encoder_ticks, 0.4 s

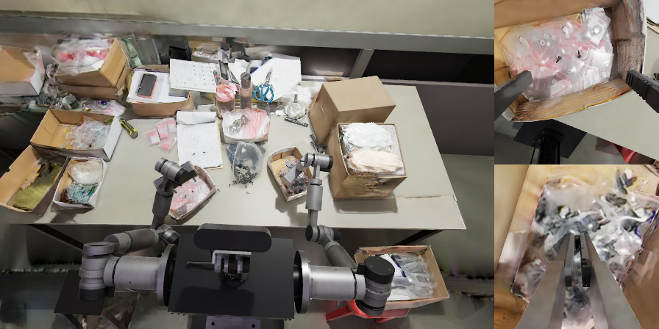R joints 140 -102 -79 -61 -12 94 -51, 542 -229 39, 27 7 -96, 72 -68 15, 6. L joints -113 -107 119 -118 8 134 -61, 409 251 140, 20 -6 -98, 54 -82 16, 91. Camera -107 -26 1298, 48 1 -88, 5 -100 2
3636,890,1151,1349,1912,3115,1467,6,767,836,3406,708,2142,3567,1357,91

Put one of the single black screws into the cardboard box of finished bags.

3650,891,1154,1340,1914,3145,1451,19,769,836,3406,711,2141,3566,1357,92
